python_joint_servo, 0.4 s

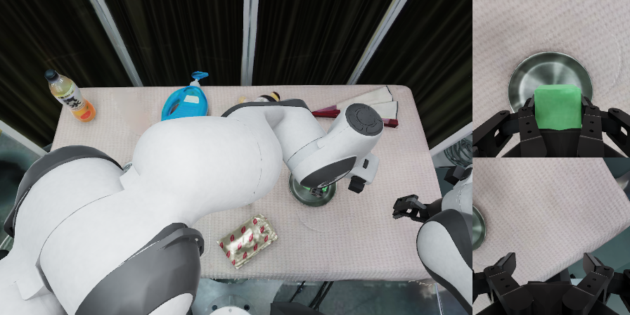R joints 4 -31 -37 -163 -26 134 -22, 298 -412 171, 0 1 -100, -54 -84 0, 85. L joints -24 36 -26 -105 18 136 10, 427 -229 67, -4 -2 -100, -91 41 3, 45. Camera 181 -10 849, 36 1 -93, 4 -100 1
right.servo_j([0.066, -0.549, -0.639, -2.849, -0.445, 2.337, -0.386])
right.gripper.move(0.085)
left.servo_j([-0.419, 0.626, -0.453, -1.835, 0.320, 2.373, 0.175])
left.gripper.move(0.045)

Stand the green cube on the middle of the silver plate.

left.servo_j([-0.461, 0.668, -0.407, -1.811, 0.371, 2.403, 0.129])
left.gripper.move(0.005)
